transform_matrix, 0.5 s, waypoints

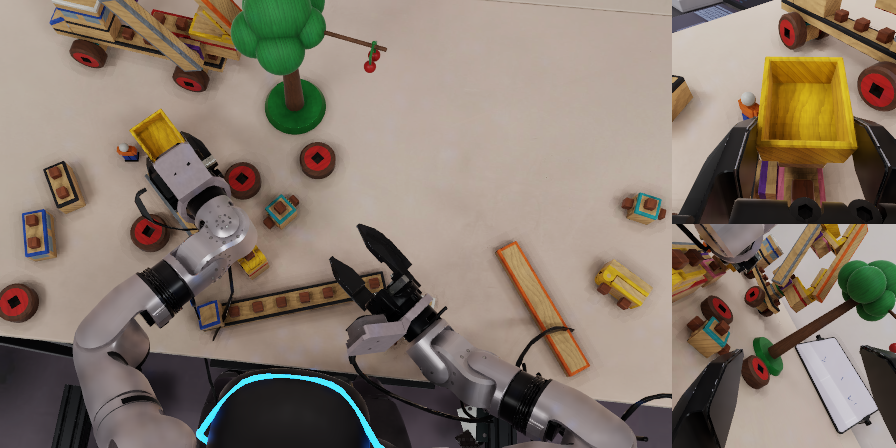R 264 -32 125, 67 74 5, 38 -41 83, 68. L 392 223 77, 71 64 -29, 68 -74 2, 52. Camera 75 -31 917, 27 2 -96, 9 -100 0
right matrix: -0.633 0.381 0.674 0.264 0.540 -0.405 0.737 -0.032 0.554 0.831 0.050 0.125; gripper: 0.068
left matrix: 0.199 0.676 0.709 0.392 0.215 -0.736 0.641 0.223 0.956 0.025 -0.292 0.077; gripper: 0.052

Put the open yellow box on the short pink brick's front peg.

right matrix: -0.634 0.381 0.673 0.264 0.540 -0.406 0.737 -0.032 0.554 0.831 0.051 0.125; gripper: 0.069
left matrix: 0.346 0.678 0.648 0.399 0.331 -0.735 0.591 0.229 0.878 0.010 -0.479 0.074; gripper: 0.012
